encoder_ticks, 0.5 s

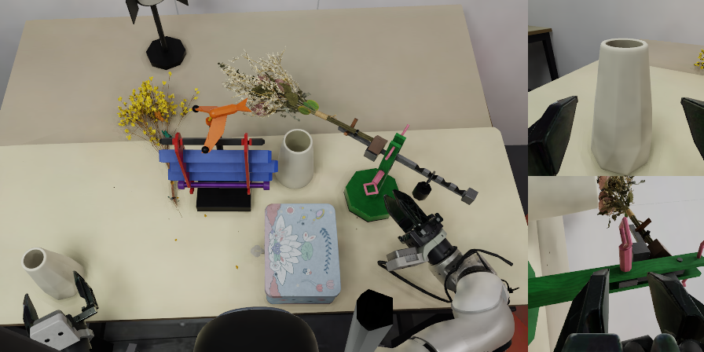R joints -52 -70 97 42 -21 -38 -84, 318 -243 125, 78 58 23, -15 -17 97, 27. L joints 39 29 18 -26 -38 -16 18, 191 344 103, 90 45 1, 45 -90 1, 76. Camera -9 -3 864, 46 -2 -89, -5 -100 -1
1452,1255,3157,2525,1805,1611,1089,27,2488,2376,2257,1750,1616,1868,2252,76

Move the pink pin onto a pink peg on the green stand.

1421,1262,3149,2509,1820,1634,1148,26,2488,2376,2257,1750,1616,1868,2252,76
